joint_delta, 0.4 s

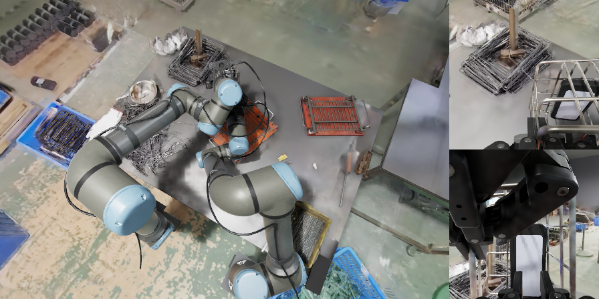R joints -42 -130 -101 49 78 0, 663 177 281, 82 58 -1, 58 -82 0, 20. L joints -96 -97 -103 -35 122 -37, 634 219 323, 56 47 -68, 64 -77 0, 5. Camera 88 -125 1150, 32 18 -93, 50 -86 0

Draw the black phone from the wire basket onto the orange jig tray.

R498424552640504474499 L470480436689581532495
